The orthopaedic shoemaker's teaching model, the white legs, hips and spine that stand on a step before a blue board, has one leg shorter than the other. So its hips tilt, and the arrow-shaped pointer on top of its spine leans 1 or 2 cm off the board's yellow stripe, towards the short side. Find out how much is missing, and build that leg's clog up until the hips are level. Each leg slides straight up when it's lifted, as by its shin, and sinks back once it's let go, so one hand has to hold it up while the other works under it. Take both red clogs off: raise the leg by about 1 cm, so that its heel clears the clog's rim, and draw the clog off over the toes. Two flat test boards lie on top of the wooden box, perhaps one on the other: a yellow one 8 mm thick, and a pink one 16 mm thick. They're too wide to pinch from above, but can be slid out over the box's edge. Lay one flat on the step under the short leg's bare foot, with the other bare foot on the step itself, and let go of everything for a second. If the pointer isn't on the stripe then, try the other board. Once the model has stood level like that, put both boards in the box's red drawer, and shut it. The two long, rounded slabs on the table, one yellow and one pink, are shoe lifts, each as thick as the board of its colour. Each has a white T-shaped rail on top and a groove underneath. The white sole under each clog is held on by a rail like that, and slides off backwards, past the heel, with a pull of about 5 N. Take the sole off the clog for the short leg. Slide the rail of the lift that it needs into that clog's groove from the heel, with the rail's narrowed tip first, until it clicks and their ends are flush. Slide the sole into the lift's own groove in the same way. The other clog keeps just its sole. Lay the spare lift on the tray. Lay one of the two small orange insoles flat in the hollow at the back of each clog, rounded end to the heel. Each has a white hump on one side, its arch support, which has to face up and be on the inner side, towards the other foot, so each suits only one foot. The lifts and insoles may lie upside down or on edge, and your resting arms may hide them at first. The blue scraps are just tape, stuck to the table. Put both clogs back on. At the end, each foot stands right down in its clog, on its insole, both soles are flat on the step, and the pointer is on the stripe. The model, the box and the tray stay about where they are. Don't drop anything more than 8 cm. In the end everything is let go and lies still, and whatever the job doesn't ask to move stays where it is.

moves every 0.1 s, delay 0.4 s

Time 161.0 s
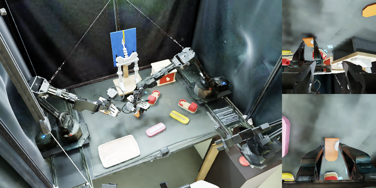C547 R495784470489599487420500560036 L467756463549566557427496568049

R514473534494497502490 L500520510507512502500
R517477536494497502490 L499519510506512502500
R520481537494497502490 L498517508505512502500
R521484536494498502490 L497515508505512502500
R523487536494498503490 L497514507504512503505
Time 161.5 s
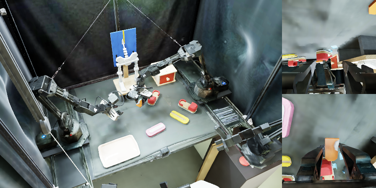C547 R498772482487597479417501556036 L469766467560558556438490577049

R525492535494498503490 L497513507503512503506
R525494535494498503490 L496513506502512502500
R517497523496500502490 L496508504502508501500
R519500521496500502490 L496507504502509501500
R525503523495498503490 L496507503500511501500
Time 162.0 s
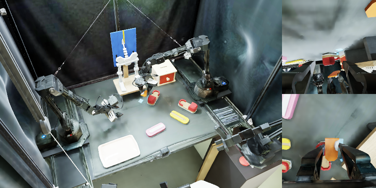C547 R506765496485594469414503551036 L469773470568556547453485587052

R528504530494499504490 L493509506500511502500
R530509531492500505490 L492508506500513502500
R533514525492500505490 L493506506499515502500
R529514519492501504490 L493504506499514501500
R523513512493501503490 L490502507499517501500
